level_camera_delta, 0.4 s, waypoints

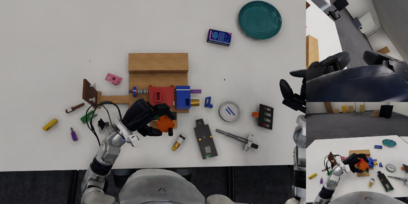R 302 470 162, -80 4 60, 30 -84 46, 21, tips -19 65 119, -19 102 118, -53 46 56. L 39 670 80, 82 52 -25, 55 -57 62, 54, tips 12 52 125, 16 122 124, 51 52 62. Camera 832, 0 98 22, 100 0 0

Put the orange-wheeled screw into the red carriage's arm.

R500500500500500500507t500501500i500499500 L505492528467477484485i500500500
